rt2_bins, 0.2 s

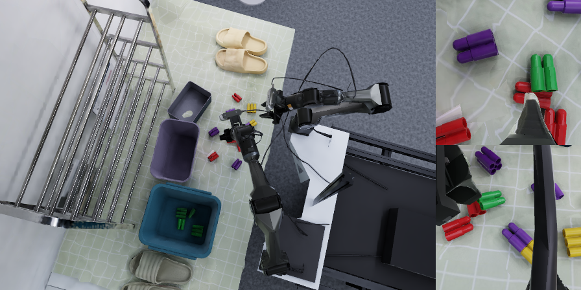R 171 -275 134, 65 7 -75, 10 -100 -1, 41. L 268 -164 87, 17 -27 -95, -86 -52 -1, 43. Camera 239 219 1309, 6 -25 -97, -97 -26 0

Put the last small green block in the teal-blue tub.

0 128 128 128 128 128 128 150 132 120 108 126 128 133 146
